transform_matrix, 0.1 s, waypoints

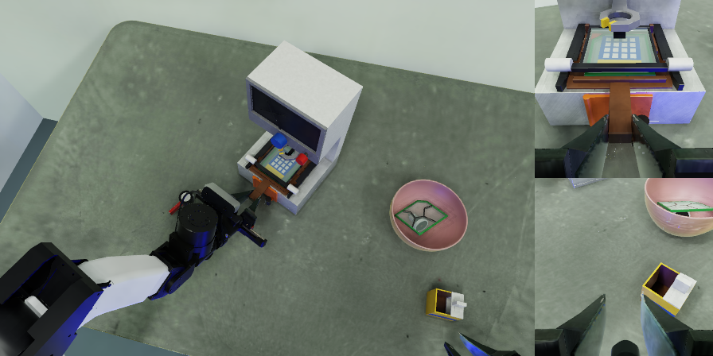R 244 -284 110, 63 51 -58, 61 -79 -3, 25. L 433 108 59, 82 -38 -42, -42 -91 0, 18. Camera 159 7 787, 40 10 -91, 24 -97 -1
right matrix: 0.476 0.612 0.631 0.244 0.335 -0.790 0.513 -0.284 0.813 -0.033 -0.582 0.110; gripper: 0.025
left matrix: 0.383 -0.419 0.823 0.433 -0.178 -0.908 -0.379 0.108 0.906 -0.001 -0.423 0.059; gripper: 0.018

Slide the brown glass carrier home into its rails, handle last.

right matrix: 0.479 0.613 0.628 0.244 0.333 -0.789 0.516 -0.284 0.812 -0.037 -0.582 0.109; gripper: 0.026
left matrix: 0.393 -0.416 0.820 0.445 -0.178 -0.909 -0.377 0.102 0.902 0.002 -0.431 0.057; gripper: 0.000
